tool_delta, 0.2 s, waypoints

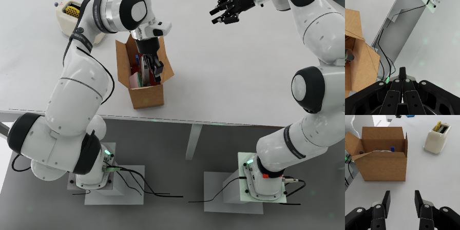R 178 811 803, -82 56 -10, -13 -2 99, 42. L -46 816 510, 21 87 -45, 45 -49 -74, 0. Camera 1129, 1 91 41, 100 -1 0

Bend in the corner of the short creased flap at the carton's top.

R495496495502497501499 L510498518497505498501
